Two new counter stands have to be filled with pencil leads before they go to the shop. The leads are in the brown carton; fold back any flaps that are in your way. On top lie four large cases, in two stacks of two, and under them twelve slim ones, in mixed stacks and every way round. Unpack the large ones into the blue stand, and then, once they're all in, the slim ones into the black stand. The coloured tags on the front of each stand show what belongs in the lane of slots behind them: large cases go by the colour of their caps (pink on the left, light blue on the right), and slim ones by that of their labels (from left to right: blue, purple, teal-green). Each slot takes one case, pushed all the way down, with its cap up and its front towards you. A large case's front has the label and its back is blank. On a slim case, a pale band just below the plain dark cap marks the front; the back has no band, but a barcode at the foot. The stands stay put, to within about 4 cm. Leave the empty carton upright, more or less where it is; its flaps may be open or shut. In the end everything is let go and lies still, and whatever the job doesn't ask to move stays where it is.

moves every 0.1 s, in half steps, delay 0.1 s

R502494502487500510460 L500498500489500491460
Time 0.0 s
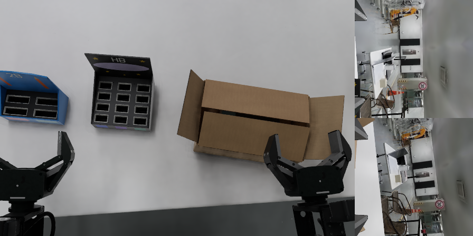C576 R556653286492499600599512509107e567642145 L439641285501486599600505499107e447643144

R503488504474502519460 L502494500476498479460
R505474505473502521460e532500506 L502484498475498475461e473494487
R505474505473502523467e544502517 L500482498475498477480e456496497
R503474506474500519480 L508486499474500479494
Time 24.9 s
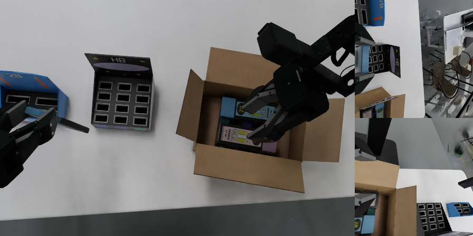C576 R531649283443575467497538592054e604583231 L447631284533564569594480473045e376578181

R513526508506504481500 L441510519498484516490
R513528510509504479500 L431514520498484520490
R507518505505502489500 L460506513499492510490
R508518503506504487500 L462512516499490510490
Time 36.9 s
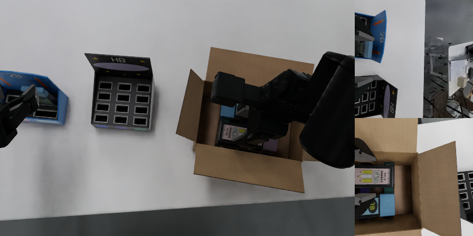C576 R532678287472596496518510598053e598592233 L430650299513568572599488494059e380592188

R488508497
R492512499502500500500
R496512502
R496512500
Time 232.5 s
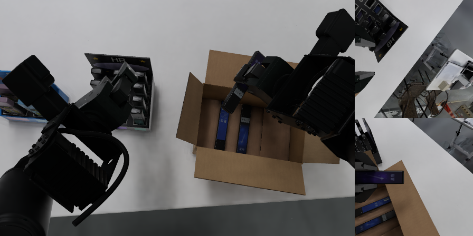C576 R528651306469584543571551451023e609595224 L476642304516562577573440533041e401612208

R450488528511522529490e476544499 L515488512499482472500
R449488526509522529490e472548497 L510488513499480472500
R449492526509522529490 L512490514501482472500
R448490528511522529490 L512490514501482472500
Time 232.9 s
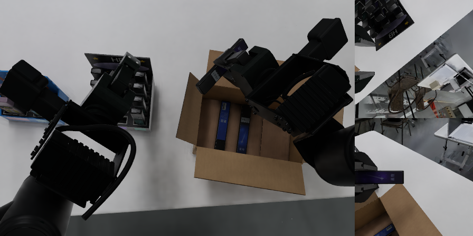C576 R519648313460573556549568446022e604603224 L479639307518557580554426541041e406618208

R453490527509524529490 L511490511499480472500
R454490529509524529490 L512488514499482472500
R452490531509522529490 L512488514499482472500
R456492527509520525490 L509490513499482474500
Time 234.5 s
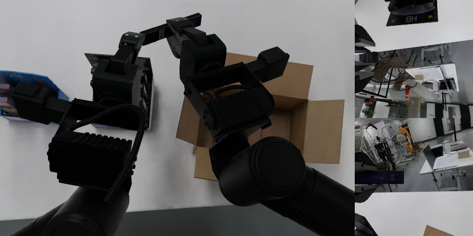C576 R498643326458543580494587451023e581620223 L484634312517549585507413549041e421629208

hold
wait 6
L503510512
L505520527
L506522533500498500500
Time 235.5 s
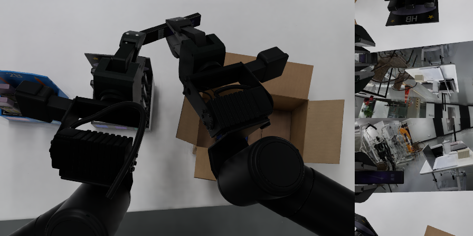C576 R498643326459543580494587451023e580620223 L484636315517549585506413549041e422629209

L504520535
L504512521500500500468
L499502508500500500468
L500498502500500500478
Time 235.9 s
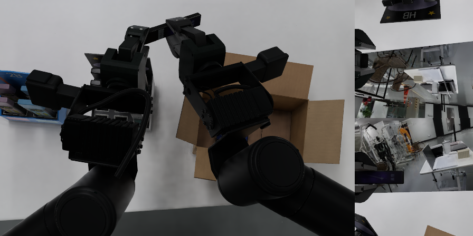C576 R498643326459543580494587450023e580620223 L485639319517549586505413549023e425629210

L500500500500500500488
L500500500500500500488
L500500500500500500488
R500500500500500500518
R500500500500500500518
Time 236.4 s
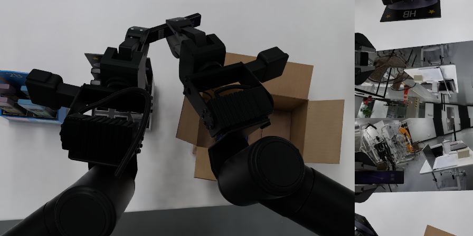C576 R498643326459543580494587451025e580620223 L485639319517549586505413549023e425629210

R500500500500500500514
hold
hold
hold
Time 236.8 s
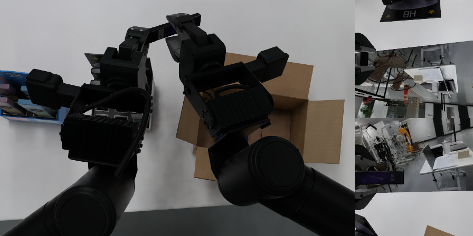C576 R498643326459543580494587451039e582620222 L485639319517549586505413549023e425629210

hold
R511488475
R524476452
R529472441
R528494453495490489495 L494496485498508514490
R526514469490482479495 L487492470499518528490
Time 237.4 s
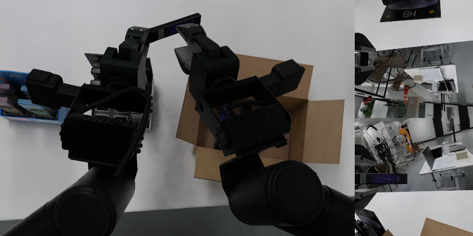C576 R504639316458545579498586449038e589619220 L485639318517551585509414550023e422628210

R531520479491480473500 L486486468502522532490
R529518479491478473500 L486486466500522532490
R529518477491478473500 L486486466500522532490
R529518479491478473500 L486484468502522532490
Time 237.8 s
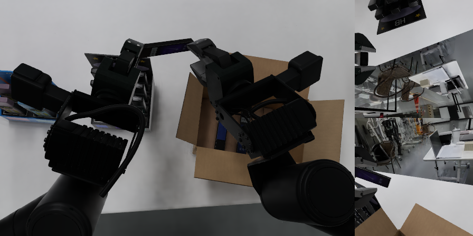C576 R510643312457559568523580445035e598613221 L481637311517555582537419546023e412622209

R527518479491478473500 L486488466500522532490
R530518481491478473500 L486488466500522532490
R532520482491478473500e522478499 L486486466500522532490
R534520482491480473500e518480500 L486486466500522532490
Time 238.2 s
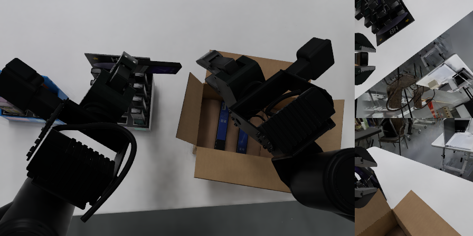C576 R515647307459572556548569446035e604606222 L478635304517560578562432539023e403614209

R532520482491480475500 L486488466500522530490
R532520482491478473500 L486494466500522530490
R532522482489480473500 L484498466500522532490
R532520482489480473500 L484500466498522532490
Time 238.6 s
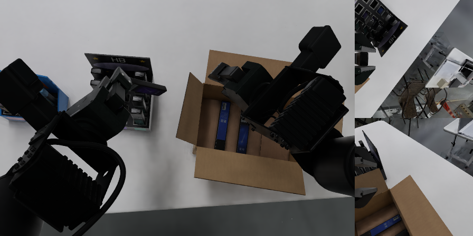C576 R521651302466583545568554451035e606601223 L475634297515564576581448527023e396607207

R532520482491478473500 L484502466498522532490
R532520482491480475500 L484502466500522532490
R532520482489480475500 L484502466500522532490
R532520482489478473500 L484500466500522532490
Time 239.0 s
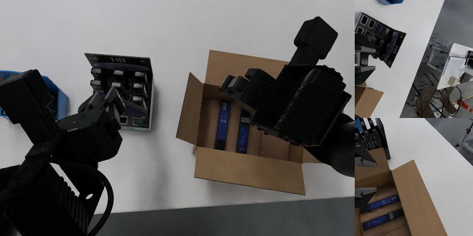C576 R528655298477591533584536460035e607597225 L472635289512568573594470513023e391601206

R530518481491478473500 L484500466500522532490
R528518481491478473500 L484500466500522532490
R528520481491480473500 L485510472501518528490
R528520481491480473500 L489520476499516526490
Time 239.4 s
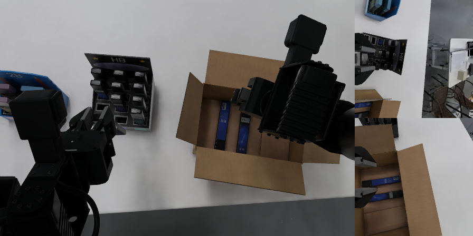C576 R534659294491597525595516473035e605593227 L469636283507570571600492498023e389597205

R522526483492482479500 L493546487498512516490
R518530488494486483500 L496560502501506506490
R515530490493490487500 L496568502
R509532495497494494500 L500558502
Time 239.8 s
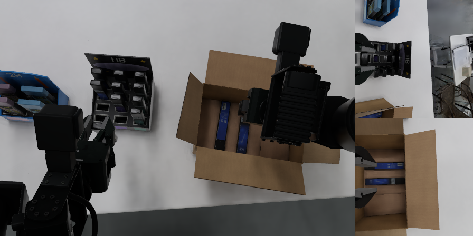C576 R538664291501598519599503483035e603592229 L468647282506570571600499493023e389598204

R504534498 L500546504
R501534494 L500538504
R501530494498500498500 L502530502
R500526496 L502526500
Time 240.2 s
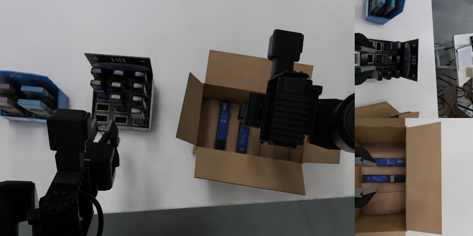C576 R539669291502598520599501484035e602594229 L468654283505571571600499493023e390601204

R500522496 L500520500
R500518496 L500518502
R500516496 L502516502
R500518496498500498500 L502516500
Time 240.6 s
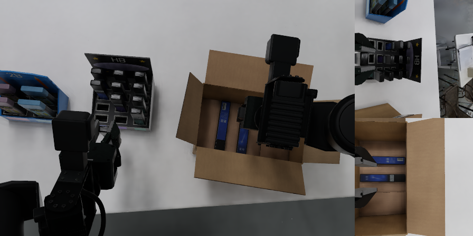C576 R539672291502598520599501484035e601595229 L468658284505571571600499493023e391602204

R500518498e493496505 L500516500
R498512498 L500512500
R500504500 L500506500
hold
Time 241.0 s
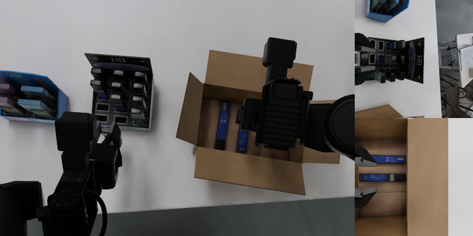C576 R539674291503598519599500484035e601595230 L468660284505571571600499493023e391603204

hold
hold
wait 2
R500506498 L501500506
R500512498 L501500510
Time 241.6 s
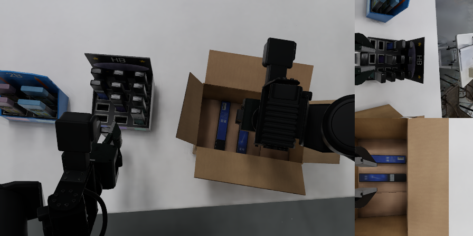C576 R539675291503598519599500484035e600595230 L468660284506571571600499493023e391603204

R502516498 L501500512
R502518498 L501500512
R500518498 L502500514
R500516498 L500498514
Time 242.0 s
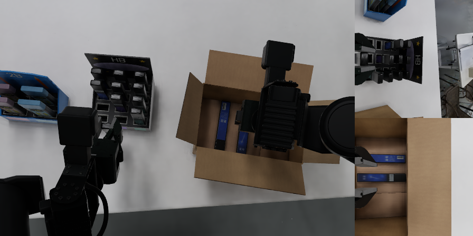C576 R539678291503598519599500484035e600596230 L468660286505571570600499493023e392603205

R500516498 L500498514
R500518498 L500498514
R500518496 L500498514
R502516496 L500496514
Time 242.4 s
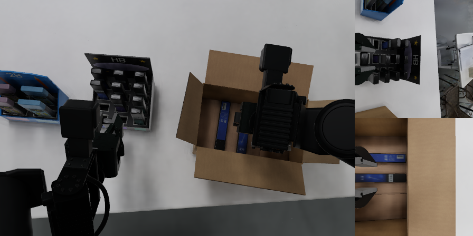C576 R539680291503598519599500484035e599597230 L468661289506571570600499493023e393604206

R502516498 L500496514
R500516498 L502498514
R500518498 L500498514
R500518498 L500498514
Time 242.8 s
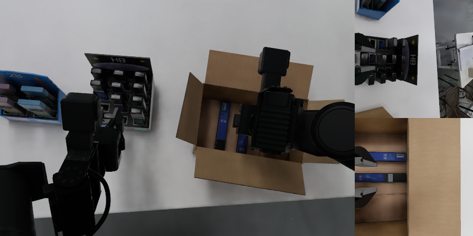C576 R539683291503598519599500484035e598598230 L469661291506571570600499493023e394604208

R500516496 L500496514
R500516496 L502498514
R500518498 L500498514
R502518498 L500498514
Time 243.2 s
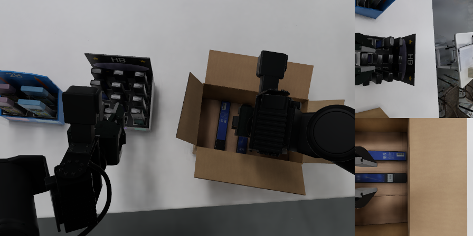C576 R539686290503598519599500484035e598599230 L469661294506571570600499493023e395604209

R502516498 L501500512
R500516498 L501502512
R500516498 L499504510
R500518496 L499506508
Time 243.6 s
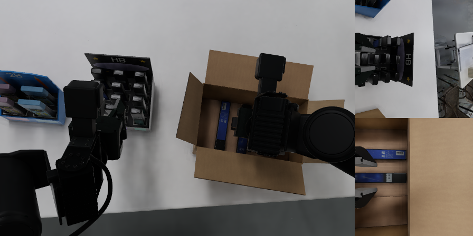C576 R539689290503598519599500484035e597600230 L469662296506571570600499493023e396605210

R502518496 L500508504
R500516496 L500512502
R500516498 L500512500
R500518498 L500514500
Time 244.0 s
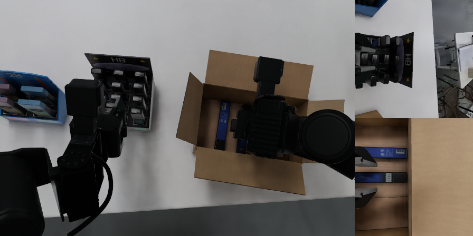C576 R539692290503598519599500484035e596601230 L469664297506571571600499493023e397605210

R502518498 L500514500
R502516498 L500514498
R500516498 L500512498
R500516496 L500512498
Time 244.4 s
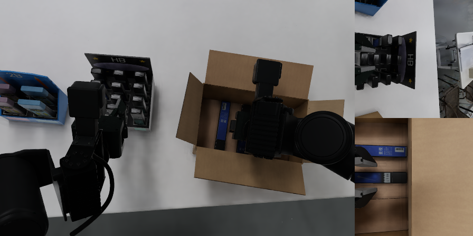C576 R539695290503598519599500484035e595602230 L469666297506571571600499493023e397606210

R500518496 L500512500
R500518498 L500514500
R500516498 L500514500
R502516498 L500514498
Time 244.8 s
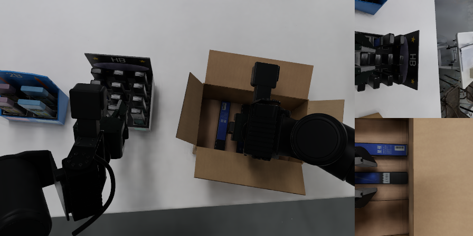C576 R539698290503598519599500484035e593604230 L469669297506571571600499493023e398607210

R502518498 L500512498
R500518498e495516493 L500512500
R500510496498498500475e497514494 L500508500500500500514
R498504496498500502475 L500504500500500500508
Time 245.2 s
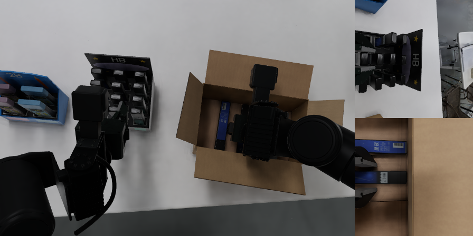C576 R539701290503598518599500484026e592605229 L469671297506571571600499493024e398608210

R500500500500500500484 L500502498500500500505
R500500500500500500488
R500500500500500500488
R500500500500500500488
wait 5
R502470500 L499476494
R502438500 L498452486
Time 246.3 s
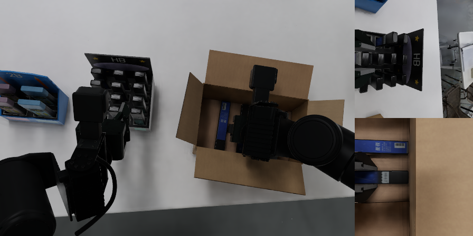C576 R539699289503598518599499484022e594605229 L469670295505571570600500493030e397607209

R497406506 L498432484
R495392505 L498428482
R497384506 L504430486498500498500
R497382506e529468495 L509434491497498496500
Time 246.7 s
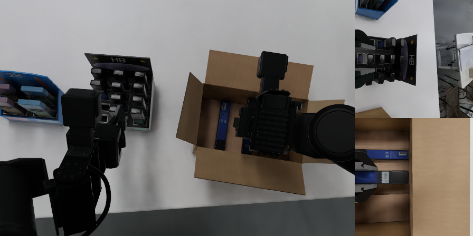C576 R539679289503598517599499484022e599599229 L469658291506572569600499493030e395603209

R497398506e522472499 L516446504495498491512
R493416505504498500490 L521462513493498489512
R498430504 L518470516493496489508
R493442509510490497490 L526472521490494487500
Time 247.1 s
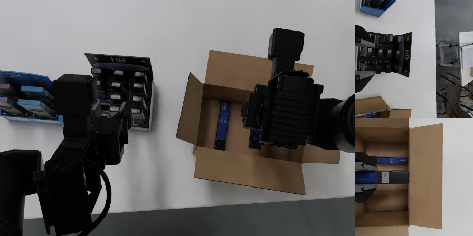C576 R539662290504598519599499485023e603593229 L473650291509575565600492495041e395600212

R490452515519484492490 L533472528486494484500
R484464516524480489490 L536468533484494482500
R482476518524476487490e494468513 L534468532484492480500
R478482516524474485490e492468513 L536468533484492480500
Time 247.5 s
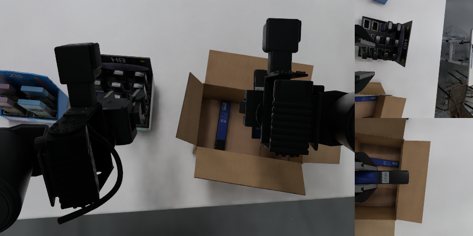C576 R536655293507594534600493498023e603589230 L480645296517581556598479501041e400600218

R482478518526474483490 L537470531484492482500
R480482516524474487490 L534468532484494482500
R480484516524474487490 L535468530484494480500
R480482516524476485490 L534468532484492480500
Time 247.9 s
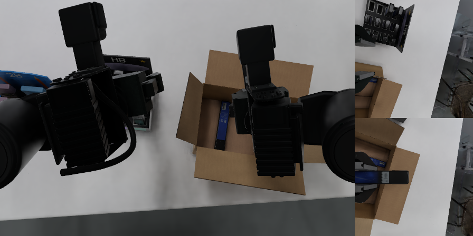C576 R533650298510584553597480513023e602586232 L488640301526585546594466509041e407599224

R478482514524476485490 L539470531484492480500
R478482514524474487490 L537468531484492482500
R478484512524474487490 L537468529484492482500
R480484514524474485490 L537468531484494480500
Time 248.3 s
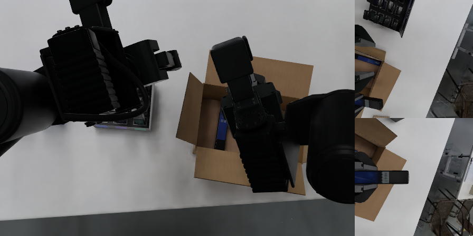C576 R530646302508571570591466525023e600584233 L496635306536586536588456519041e414598230

R478484514522474484490 L537470531484494480500
R482484512522478486490 L533470528484492482500
R485488508517482490490 L529474524488494484500
R487494505513484491490 L522480521491496487500e520482517
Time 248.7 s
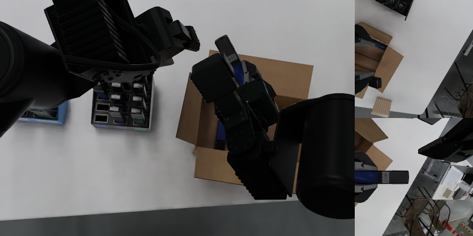C576 R526643306502559581582453532023e600583234 L503630311545585528581448528041e421596234

R492496503507490495490 L513486512495498491500e509484509
R494498501505492495490 L509490509495498495500
R492494503509492495490 L513490510495498493500
R492496501507492495490 L513490510495498493500
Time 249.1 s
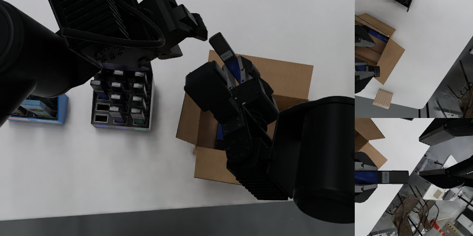C576 R525641307499553585578447534023e600583234 L506628313549584525577445532041e424594236

R492498501506492497490 L511488509495498493500
R492494503506492497490 L513486510495498493500
R492496501506492497490 L511486509495498493500
R494496501506494497490 L509490507497498496500
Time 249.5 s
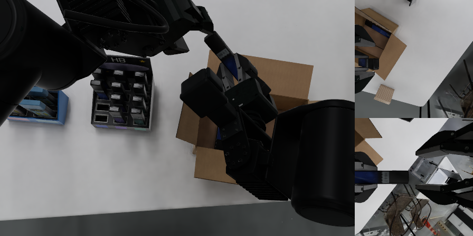C576 R524640308496549587575444535023e600582234 L508626314552582522575443535041e426593237

L503492506
L504494502
L502494502
L502494502
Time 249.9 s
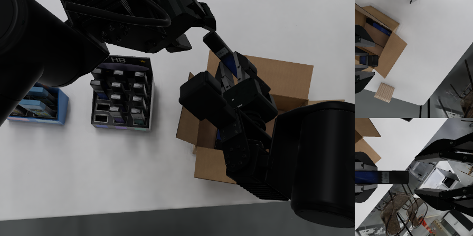C576 R523640308495548588574443535023e600582234 L509626315552582522574443536041e427593237

L502494500
L502496500
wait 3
L509512505
L517528508
L519540508
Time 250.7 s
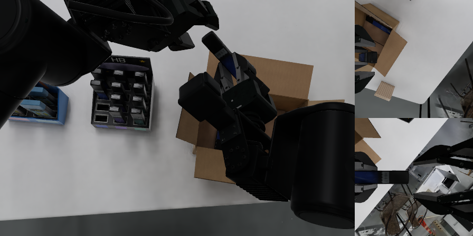C576 R523640308495548588574443535023e600582234 L511627316553582523574442535041e429593238

L517542508498498502500
L509526505498498502468
L502512502500500502468
L498506502500500502479
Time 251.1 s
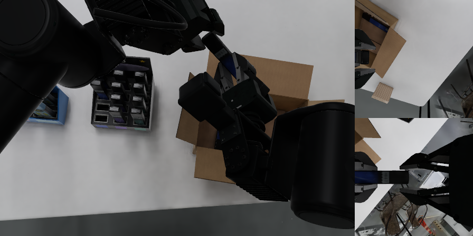C576 R523640308496548588574443535023e600582234 L513632317552582522574443536023e432594238

L500504500500500500488
L500502500500500500488
L500502500500500500488
R500500500498498500518
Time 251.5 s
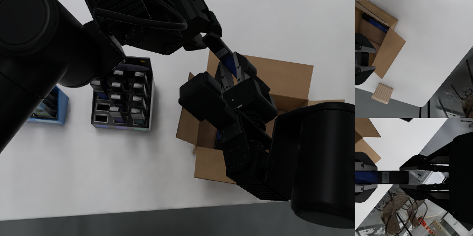C576 R523640308496548588574443535022e600582234 L513632317552582522574443536023e432594239

R500500500498498500518
R502500500500500498514
R504500502
hold
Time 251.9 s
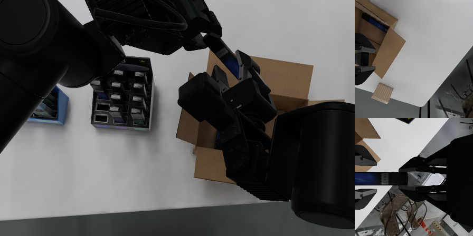C576 R523640308494548587574443536039e600582234 L513632317553582522574443536023e432594239

R504502502
R504500502
R505486474
R504472448
R499462437
R501486462491508507495 L471500487509502509490
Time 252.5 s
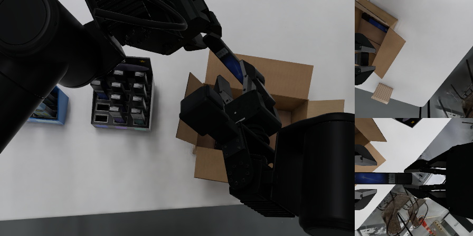C576 R524636299496549587573442536039e602581233 L513632317553582522574443536023e430594238

R502512486482518514495 L445500473518506520490
R500512500487514510500 L458500477514506516490
R500514498487514510500 L463498473514506514490
R500520496480520512500 L445498467520508520490
